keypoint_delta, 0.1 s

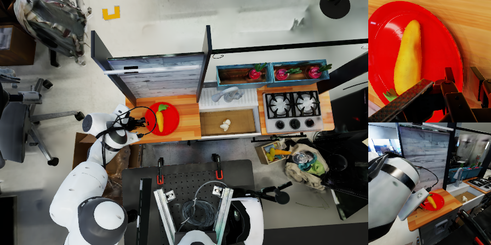R -199 1087 149, 48 87 11, -84 49 -24, 23. Camera 1118, 0 99 14, 100 0 0

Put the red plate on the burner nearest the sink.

R501508504494503502501498504
